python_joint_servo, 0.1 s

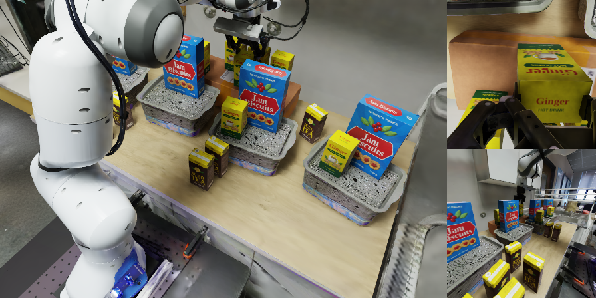R joints -12 15 14 -100 -6 121 0, 664 0 234, 13 -1 -99, -6 100 -2, 58. Camera -161 -398 790, 59 34 -73, 52 -85 2
arm.servo_j([-0.213, 0.261, 0.242, -1.740, -0.109, 2.110, -0.002])
arm.gripper.move(0.058)

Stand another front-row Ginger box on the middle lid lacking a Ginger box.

arm.servo_j([-0.217, 0.081, 0.271, -1.875, -0.051, 2.070, -0.094])
arm.gripper.move(0.019)
